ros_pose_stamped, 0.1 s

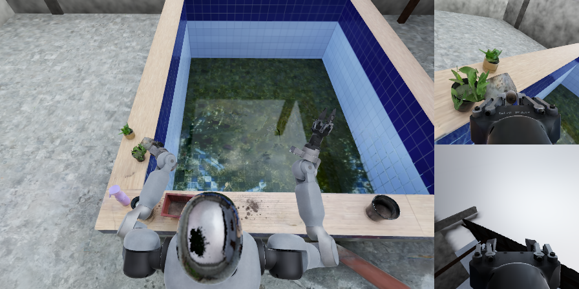R 592 -501 580, 67 -35 65, -73 -16 67, 58. L 688 407 160, 72 50 -49, 68 -64 36, 22. Camera -112 -18 1330, 56 1 -83, 2 -100 -1
right_pose: {position: {x: 0.5924, y: -0.5014, z: 0.5795}, orientation: {x: 0.399, y: 0.124, z: 0.647, w: 0.637}}
right_gripper: {position: 0.0576}
left_pose: {position: {x: 0.6882, y: 0.4069, z: 0.1599}, orientation: {x: -0.752, y: -0.422, z: -0.504, w: 0.047}}
left_gripper: {position: 0.0219}

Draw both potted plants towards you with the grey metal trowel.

right_pose: {position: {x: 0.5924, y: -0.5012, z: 0.5794}, orientation: {x: 0.399, y: 0.124, z: 0.647, w: 0.638}}
right_gripper: {position: 0.0584}
left_pose: {position: {x: 0.7067, y: 0.4024, z: 0.1638}, orientation: {x: -0.752, y: -0.423, z: -0.503, w: 0.044}}
left_gripper: {position: 0.0000}
